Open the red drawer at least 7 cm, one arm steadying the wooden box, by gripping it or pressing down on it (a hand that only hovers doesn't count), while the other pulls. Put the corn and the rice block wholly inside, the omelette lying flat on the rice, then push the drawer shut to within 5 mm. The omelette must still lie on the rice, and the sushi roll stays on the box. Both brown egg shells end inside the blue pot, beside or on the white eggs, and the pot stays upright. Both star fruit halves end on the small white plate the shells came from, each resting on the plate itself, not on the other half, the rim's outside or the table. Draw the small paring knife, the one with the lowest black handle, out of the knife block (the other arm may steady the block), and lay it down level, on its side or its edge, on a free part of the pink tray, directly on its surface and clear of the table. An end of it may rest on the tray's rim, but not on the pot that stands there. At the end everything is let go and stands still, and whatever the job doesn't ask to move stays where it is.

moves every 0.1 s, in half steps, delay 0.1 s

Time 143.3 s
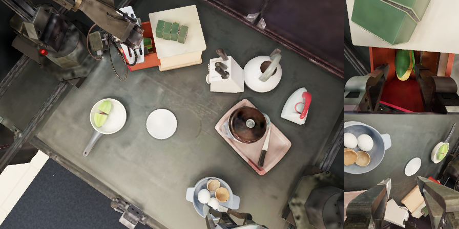C580 R522639219452582530419445519041 L471667339501593536523535409045

L505462497494500494500
L503462498490498492500
L502462496485498490500
L501464495481498488500
L500468493479498487500
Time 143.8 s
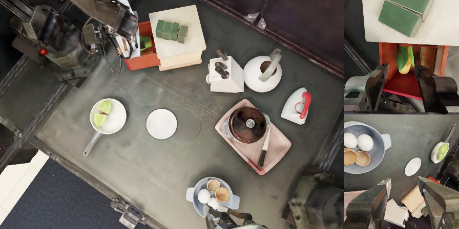C580 R522639219452582530419445519041 L470660339505595530524528407046

L500470488476498486500
L497472488474500487500
L499474487474500487500
L499474487476500486500
L498484485481500491500
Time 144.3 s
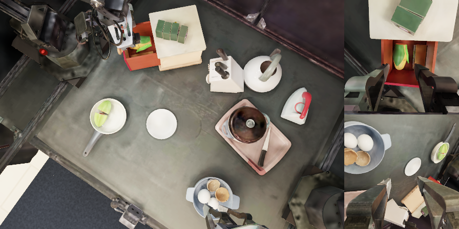C580 R522639219452582530419445519041 L470654337513598514526510404046

L501492486488502495500
L503500485492504498500
L503500485493504500500
L503498485493504500500
L504500491
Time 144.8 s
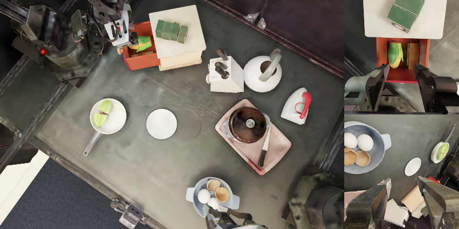C580 R522639219452582530419445519041 L469653335516599506524502403046

L504498495
L504498495
L503498498
L503498498
L503498498
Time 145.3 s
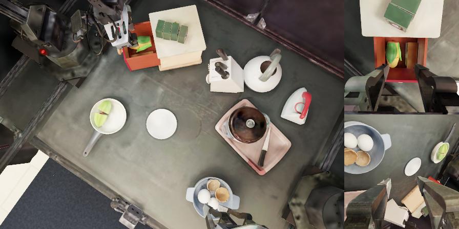C580 R522639219452582530419445519041 L469653334516599505524501403046

L504498500
L503498498
L504498500
L504498500
L503498501
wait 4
L492500498
L484498496501502497500
L473502493
L465506492
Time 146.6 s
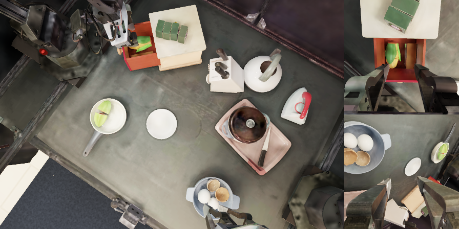C580 R522639219452582530419445519041 L469652334518598504523500403046

L461508493
L461508493
L461510493
L461510493500502504500
L459512494
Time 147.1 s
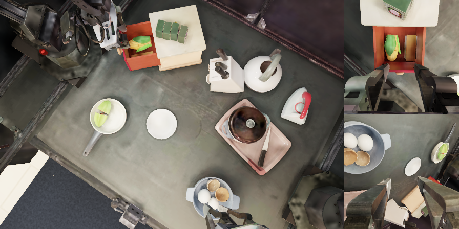C580 R522639219452582530419445519041 L463652332519598504523499403046

L459510494
L460512495
L462512494
L463520496
L467524499501500506500
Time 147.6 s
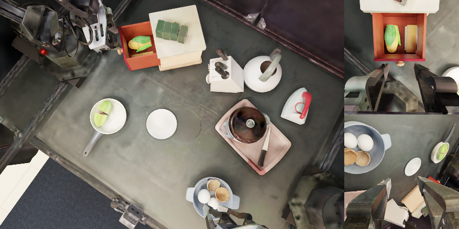C580 R522639219452582530419445519041 L457652331519598503522499402046

L473532502502500508500
L477538504502498508500
L483540503501498506500
L488540500
L494538501502500503500
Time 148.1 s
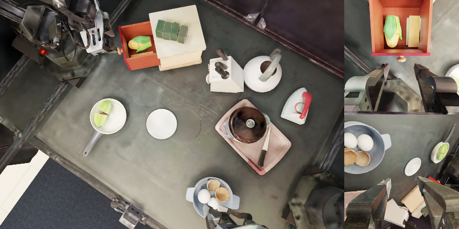C580 R522639219452582530419445519041 L453657331517598504522500402046

L495536503503500501500
L502530503503498498500
L509524504502498496500
L515516505503500494500
L516514507502500492500
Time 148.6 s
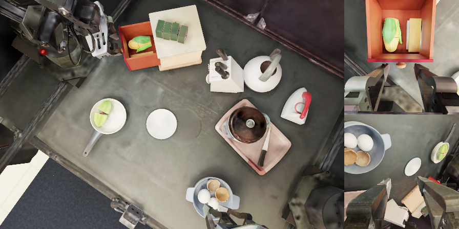C580 R522639219452582530419445519041 L456661331521598505523500403046

L518512508504500491500
L519512509504500491500
L519512509504500491500
L519512509504498491500
L519514509504498491500
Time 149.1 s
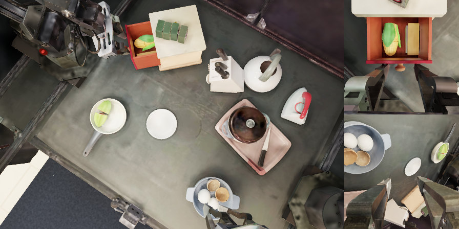C580 R522639219452582530419445519041 L462661332530595506522499402046

L520512511504498491500
L523510512505498493500
L523510512503496494500
L514510508
L517504509501498497500
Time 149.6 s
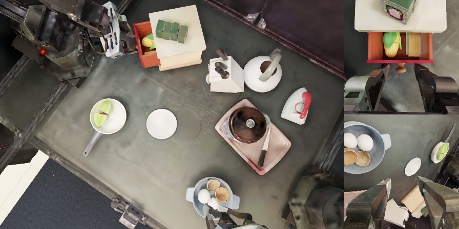C580 R522639219452582530419445519041 L468662334538592509522500403046

L522502510501498497500
L520500507
L522500506
L526500505
L532498507
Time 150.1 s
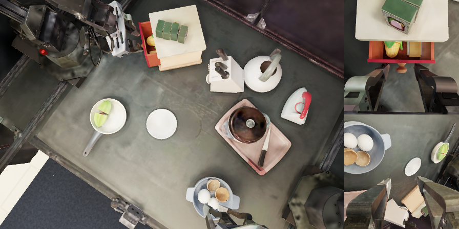C580 R522639219452582530419445519041 L472662335539592509523500403046

L532500507
L532498507
L530498508
L529498506501500497500
L531498505
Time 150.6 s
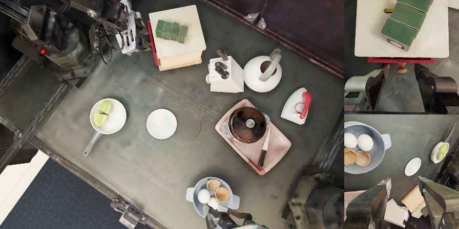C580 R522639219452582530419445519041 L479662337539592510523500403046

L521498504
L513498502
L507498500499502498500
L507496500
L504496500
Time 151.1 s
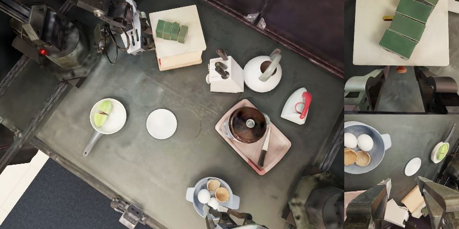C580 R522639219452582530419445519041 L482663337539592509523500403046

L504496500
L504496500
L498490497500502496500
L493486495500502493500
L487482494
L480486493
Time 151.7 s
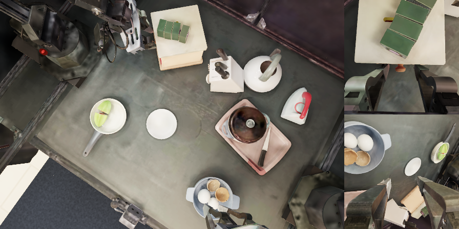C580 R522639219452582530419445519041 L483661337541591509522499403046

L478484494
L478484494
L478482494
L484480493
L486488496
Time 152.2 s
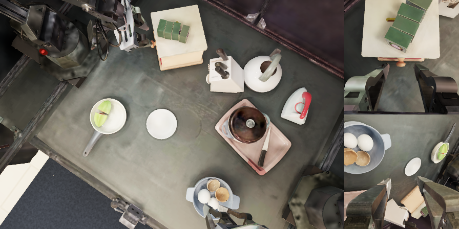C580 R522639219452582530419445519041 L479656337543590509522500403046

L486498496500500504500
L487502498
L489504497
L492504498
L495504496
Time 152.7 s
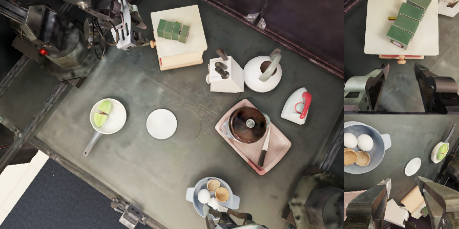C580 R522639219452582530419445519041 L478655337542590510523500403046

L493506495
L495504496
L494506497
L495504499
L495504499
L496504500
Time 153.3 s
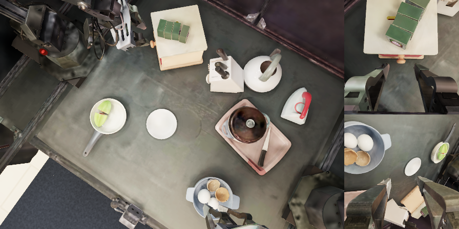C580 R522639219452582530419445519041 L478655336542590509522500402046

L497504499
L497504499
hold
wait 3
L501500497498498501500
L501500490497496502500
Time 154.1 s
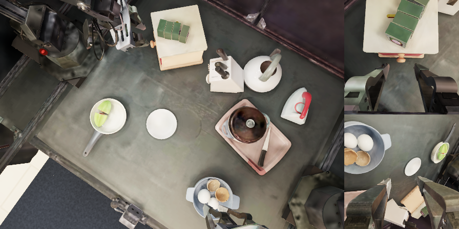C580 R522639219452582530419445519041 L477655336541591509522500403046

L501504478493494504500
L501504467490490506500
L504504456486486508500
L503504445483484510500
L500504437481482511500
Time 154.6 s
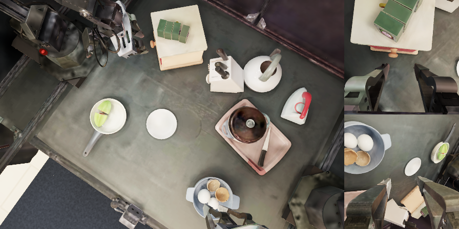C580 R522639219452582530419445519041 L476657330536593506530494405046

L495506429482478513500
L489508421481476516500
L484508417483474519500
L477508414484472521500
L471508410487470521500
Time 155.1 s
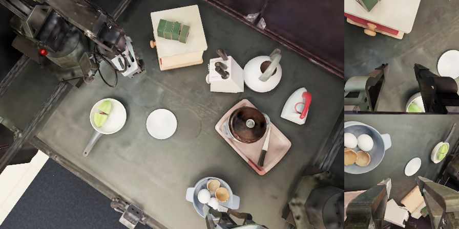C580 R522639219452582530419445519041 L472661314523597498549487414046

L462510411492470521500
L454510413494470522500
L451510415496470521500
L446510420499470522500
L443508427502472520500
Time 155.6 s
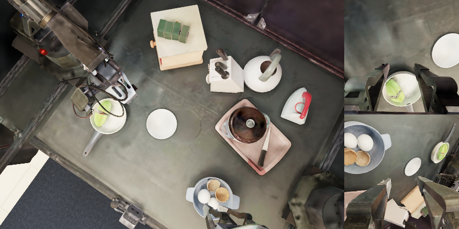C580 R522639219452582530419445519041 L462665295506600498571494430046

L440506433506472518500
L441504439506476515500
L443504445505478513500
L449502453506480510500
L455502459507482508500
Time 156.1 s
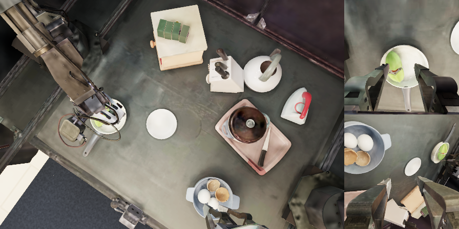C580 R522639219452582530419445519041 L447668283492600504584508447046

L462500467506486506500
L471498475503490505500
L484494481499492503500
L496492486
L501492490
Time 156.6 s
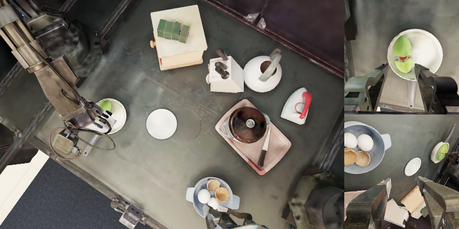C580 R522639219452582530419445519041 L440670279487599508588515455046

L504492491
L504492491
L504492491
L504492491
L503492494
L503494494
L502494496
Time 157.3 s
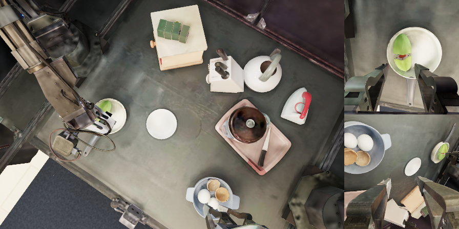C580 R522639219452582530419445519041 L440669278487599507588514456046

L502496499
hold
hold
hold
hold
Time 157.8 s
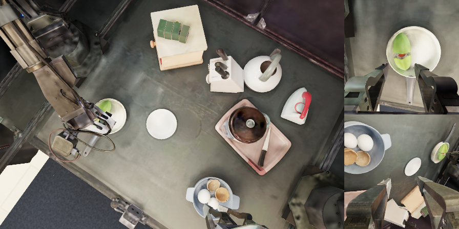C580 R522639219452582530419445519041 L440669277488599506588514456046

hold
L499506503503500501509
L496514505504500502509
L497522506504500502505
L495528507
L495532507
L493536508
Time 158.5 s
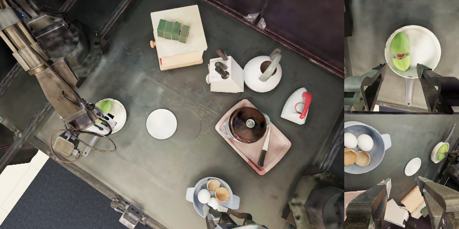C580 R522639219452582530419445519041 L440671277488599506589514456054

L493536511
L493536511506502503500
L493536511506502503500
L493536511
L496526509503502501500
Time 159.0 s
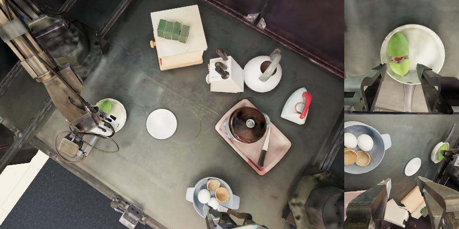C580 R522639219452582530419445519041 L440676277487599507589514456054

L496518505500502500500
L497514506
L494512510
L493512511
L493512511
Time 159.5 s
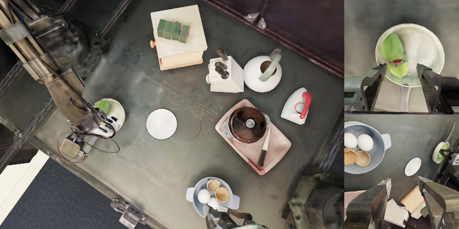C580 R522639219452582530419445519041 L441678276488599505589513456054

L493512511
L494512513
L494508510
L498504508
L497504506503502501495
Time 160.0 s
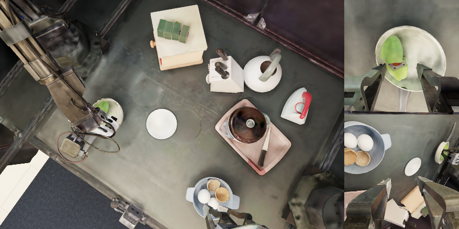C580 R522639219452582530419445519041 L441678276488599506589513456054

L497504506503502501495
L497504506503500501493
L499500503500500500493
L500500500500500500493
L499498498500500500493
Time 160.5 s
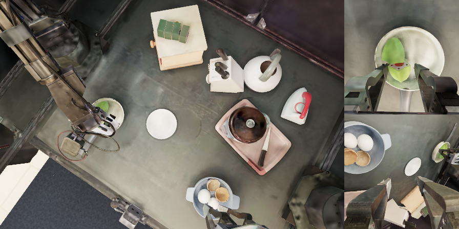C580 R522639219452582530419445519041 L440679278487599507589515456044

L499498498500500500493
L501498497497500499493
L501498497498500501493
L501498497500500500493
L501498497500500500495
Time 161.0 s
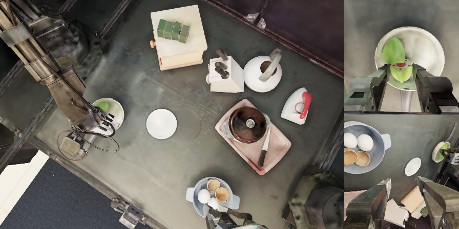C580 R522639219452582530419445519041 L440679278487599507588515455037

L501498497500500500506
L503490494497500499500
L506480490495500499500
L506470490
L506466490
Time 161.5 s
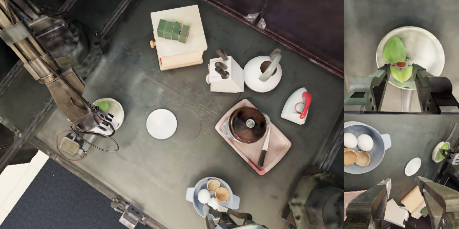C580 R522639219452582530419445519041 L440678277487599507588515455036

L505466493
L505466493
L504466495
L506466494
L506464494
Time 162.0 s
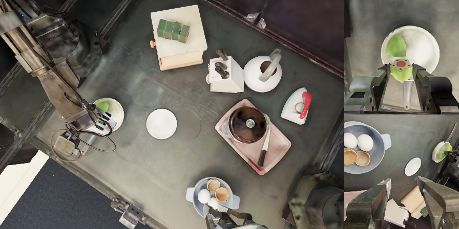C580 R522639219452582530419445519041 L440672277487599506588515455036

L506464494
L505474497501498497500
L503484501
L501492502502498499500
L502494499
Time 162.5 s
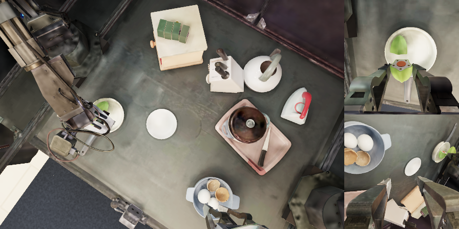C580 R522639219452582530419445519041 L440667278487599507588515455036

L502496496
L504496495
L504496495
L502496496
L502498499
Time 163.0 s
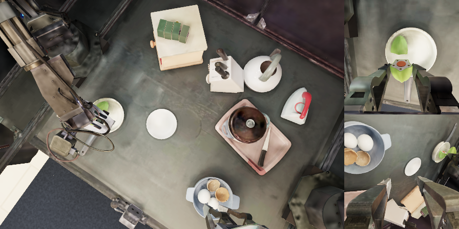C580 R522639219452582530419445519041 L440667278487599507588515456036

L502498499
hold
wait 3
L510500494
L542498480
L584502465
